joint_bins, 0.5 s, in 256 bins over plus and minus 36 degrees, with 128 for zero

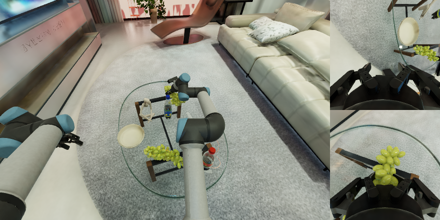R joints -185 -18 31 -128 -68 -32, 988 -102 50, 41 34 -84, 56 -83 -7, 53. L joints -161 -84 107 -108 -108 20, 437 467 205, 2 -32 -95, 0 -95 32, 85. Camera 65 -13 850, 67 -3 -74, -7 -100 -3

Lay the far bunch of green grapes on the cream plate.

126 111 104 169 129 126 39 128 128 128 128 128 128 255
